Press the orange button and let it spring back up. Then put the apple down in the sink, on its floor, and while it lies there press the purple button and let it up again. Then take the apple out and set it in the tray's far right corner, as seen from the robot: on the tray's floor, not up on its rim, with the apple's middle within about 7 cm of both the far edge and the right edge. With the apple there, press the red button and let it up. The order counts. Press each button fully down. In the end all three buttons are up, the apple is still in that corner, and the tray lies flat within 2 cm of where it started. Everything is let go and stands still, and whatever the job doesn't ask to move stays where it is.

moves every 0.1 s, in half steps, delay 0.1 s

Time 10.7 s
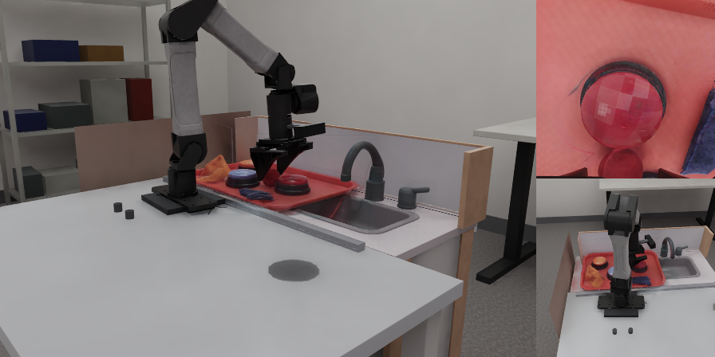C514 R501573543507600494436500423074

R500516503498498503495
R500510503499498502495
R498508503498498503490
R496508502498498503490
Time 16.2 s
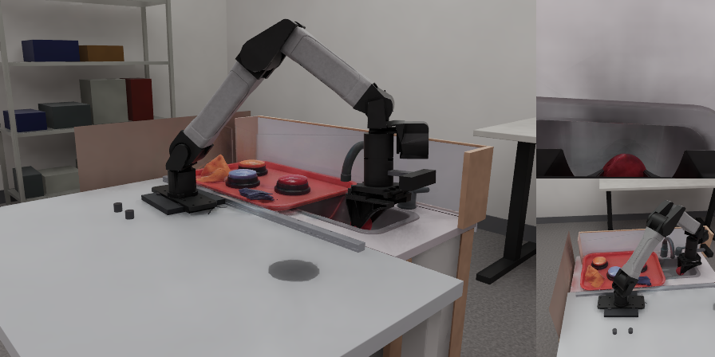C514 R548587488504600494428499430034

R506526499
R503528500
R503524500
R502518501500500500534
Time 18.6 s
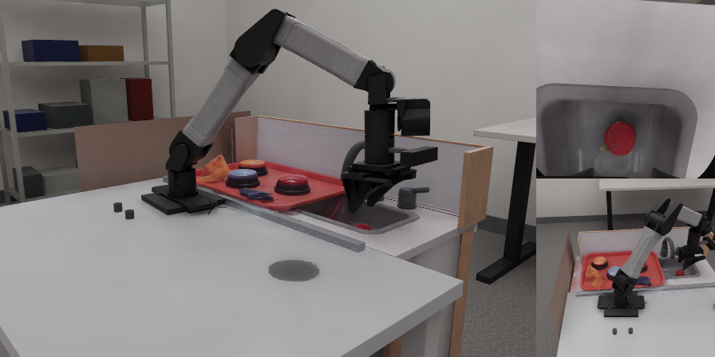C514 R544571485504600493426498432054

R413428474502500501495
R407436489502498501490
R410442512501496498490
R418448525500494497490
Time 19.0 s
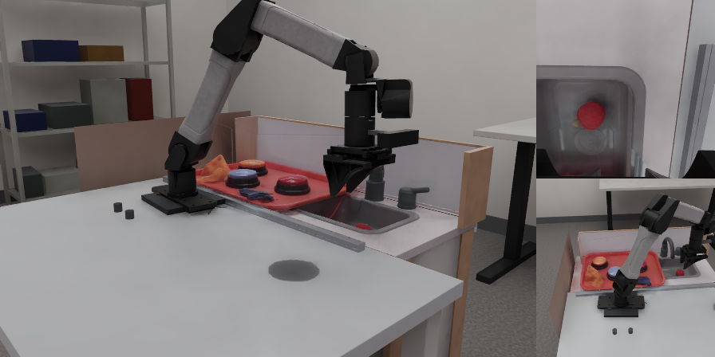C514 R531563484502600494425498433037

R424460544501494496490
R432468557499494494490
R439474560499496494490
R451480568497496493490
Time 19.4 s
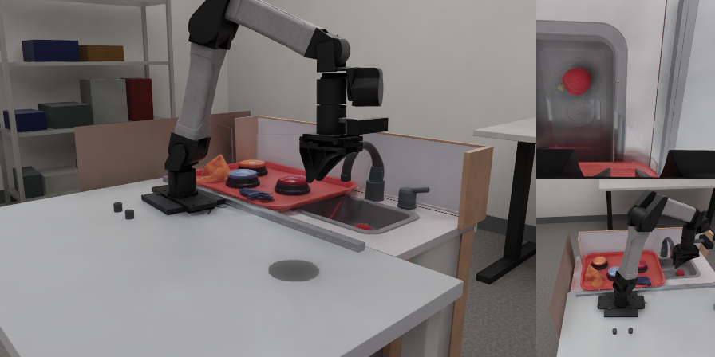C514 R520560491501600494427497431025

R455482569497498490490
R456486567496500492495
R456490567496502492491
R458492568496504492496
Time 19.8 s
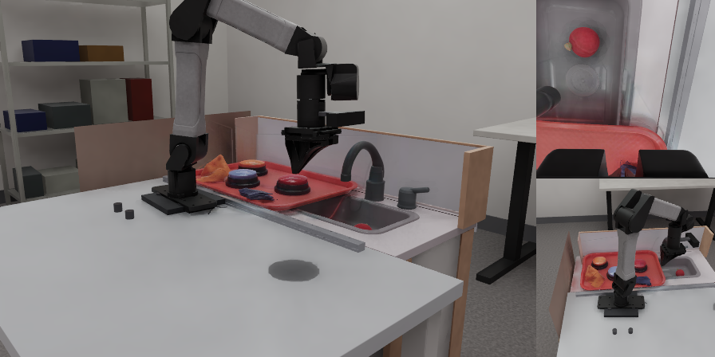C514 R512559503503600494430498428000

R458494566496506492500
R458496566496506492500
R458496566496508492500
R456498564496508492505
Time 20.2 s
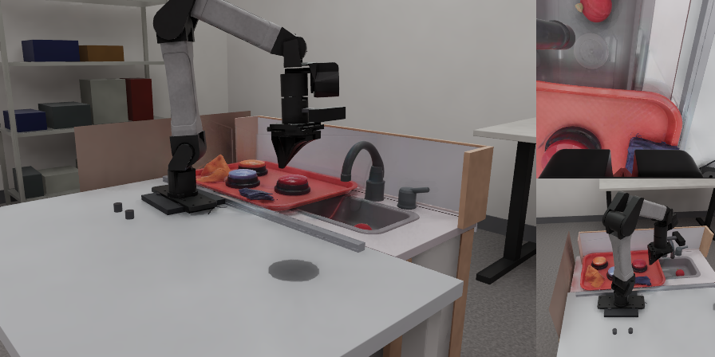C514 R505559515505600493432499427000

R456500564496508495500
R453500565496508495500
R453502562496510495500
R448502561497510498500
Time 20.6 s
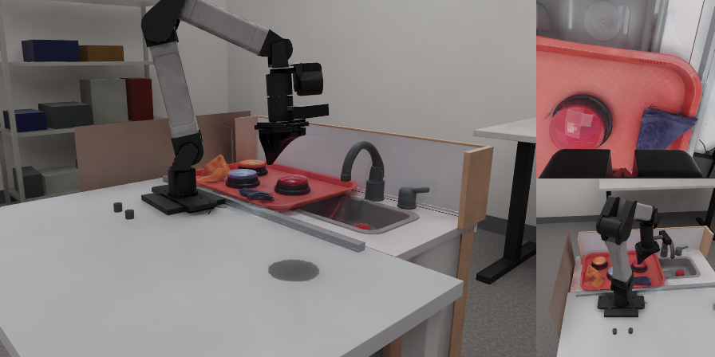C514 R498560528507599493433499426000

R447504560497512498500
R449504560497512498500
R447506560497512498500
R449506560498514496500
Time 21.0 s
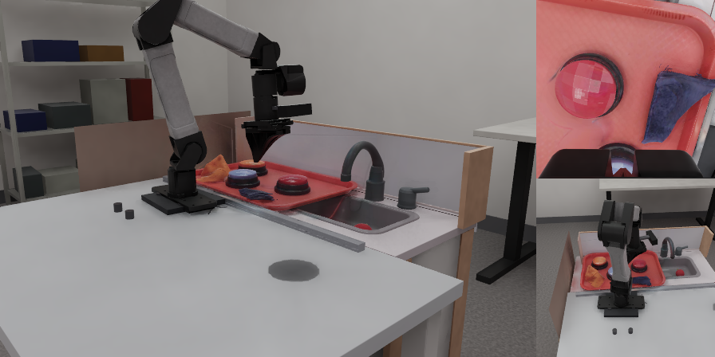C514 R490561540508599492434499424000

R452508556498514496500
R463518540498514496500
R477528525496516495500
R493538507498514496500
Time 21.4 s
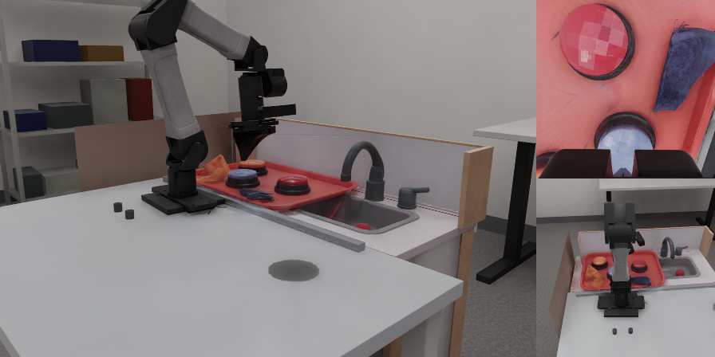C514 R483564549508599491434498425000

R502544501499512494500
R508544499499508494500
R510542500500504493500
R509530501502502494500
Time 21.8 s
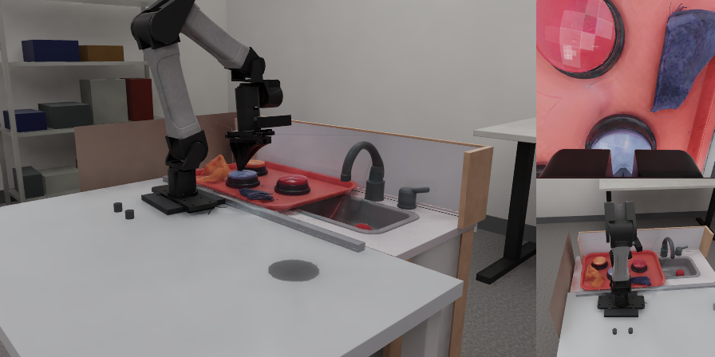C514 R482570548506599489431496428000

R509522501502502494500
R509522501502502494500
R509522501502502494500
R509486501502502494500
R509450501502502494500
R521438481502502494500
R534434460504502495500
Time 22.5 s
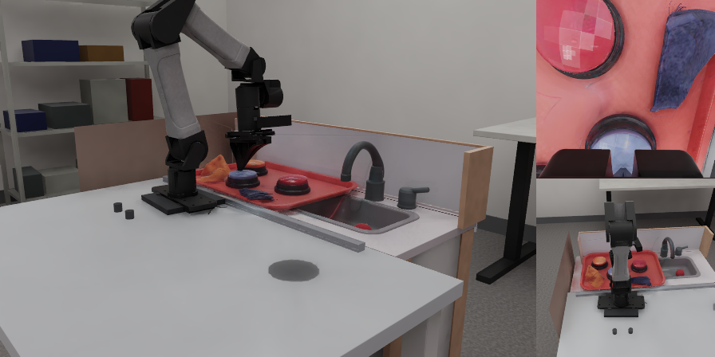C514 R484565549508599490430498429000

R541448436502502497540
R537462421499498502540
R535468421500492503540
R537468425502488501536
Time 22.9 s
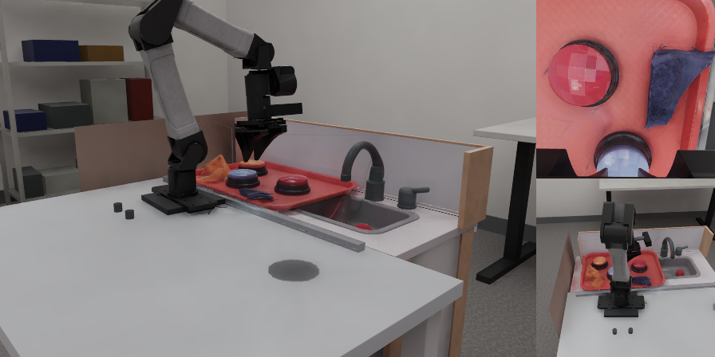C514 R492560536507599489425498434053

R541468426503486500521
R540472428503484500509
R539474429504484501500
R540476430504484501500
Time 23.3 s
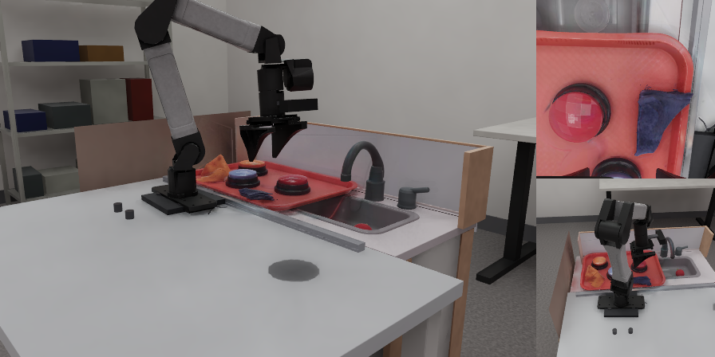C514 R498557526506599490425498434068

R543476430504486501500
R542478432503486500500
R543478430503488500500
R544480428503488500500
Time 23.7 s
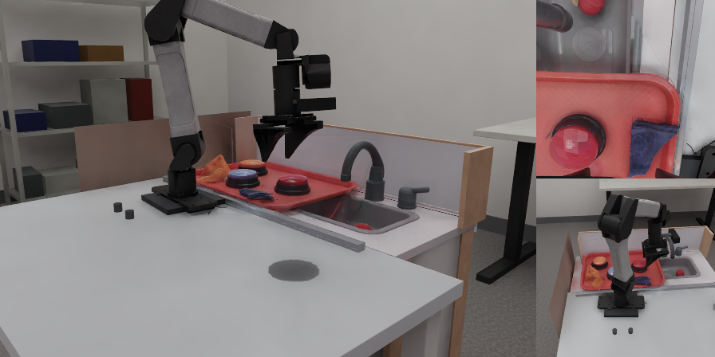C514 R506555514505599491426497433068

R544480428503490500500
R544484428503490500500
R544484428503490500500
R543486430503490500500
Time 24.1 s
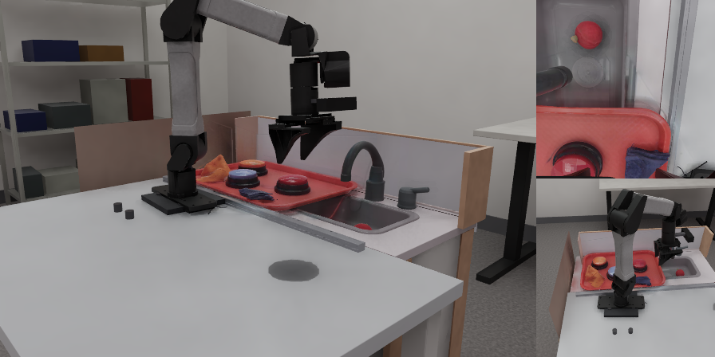C514 R515554501504600492426497432068

R545490431503492500500
R546494432503492500500
R545498434504492501500
R549504439504494501500
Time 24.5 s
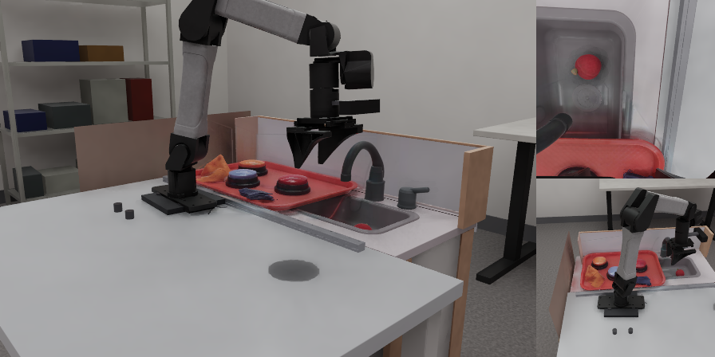C514 R523554491504600492427498432068

R551508443504494501500
R558516458503494500500
R562524469
R564530490
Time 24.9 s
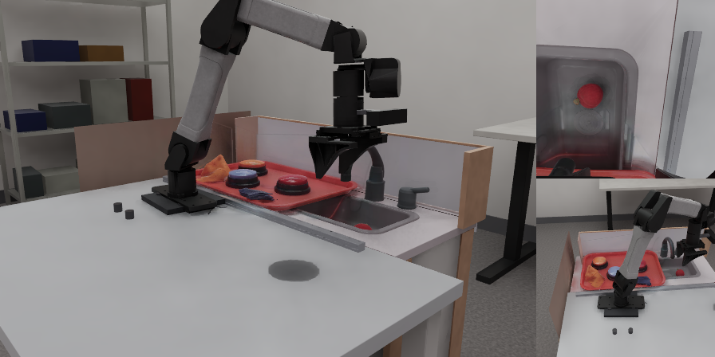C514 R533558484503600494428497431068

R566532504
R548518505
R545516516
R540516517500502493500
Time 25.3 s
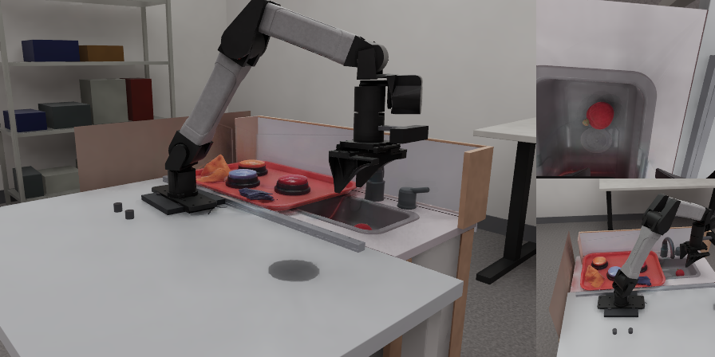C514 R540564484501600494429497429068

R541518515500504493500
R536516511499504494500
R530516507499504494500
R525514503499502494500
